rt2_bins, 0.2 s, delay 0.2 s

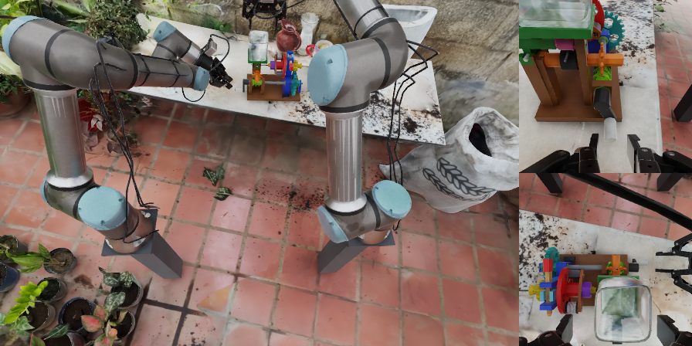R 630 -63 290, -1 3 -100, 2 100 3, 87. L 574 72 90, -2 -68 -73, -100 2 1, 34. Camera -341 3 944, 49 -4 -87, -4 -100 2

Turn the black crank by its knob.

0 121 95 130 128 128 128 0 128 128 128 128 128 128 157
